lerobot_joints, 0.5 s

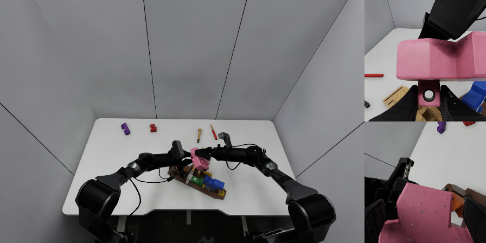R joints 17 90 -55 82 48 -55, 321 -45 247, 30 87 -40, 45 -50 -74, 78. L joints -24 95 -51 78 -43 -47, 315 -7 205, 28 -89 -36, -96 -27 -8, 20. Camera -101 59 970, 63 -2 -77, 0 -100 2
{"right_j1.pos": 17.2, "right_j2.pos": 90.1, "right_j3.pos": -55.4, "right_j4.pos": 81.8, "right_j5.pos": 48.3, "right_j6.pos": -55.1, "right_grip.pos": 78, "left_j1.pos": -23.7, "left_j2.pos": 95.2, "left_j3.pos": -50.9, "left_j4.pos": 78.3, "left_j5.pos": -43.3, "left_j6.pos": -46.8, "left_grip.pos": 20}

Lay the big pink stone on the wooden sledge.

{"right_j1.pos": 20.2, "right_j2.pos": 92.7, "right_j3.pos": -56.7, "right_j4.pos": 84.3, "right_j5.pos": 45.4, "right_j6.pos": -57.1, "right_grip.pos": 79, "left_j1.pos": -23.7, "left_j2.pos": 95.2, "left_j3.pos": -50.9, "left_j4.pos": 78.3, "left_j5.pos": -43.3, "left_j6.pos": -46.8, "left_grip.pos": 0}
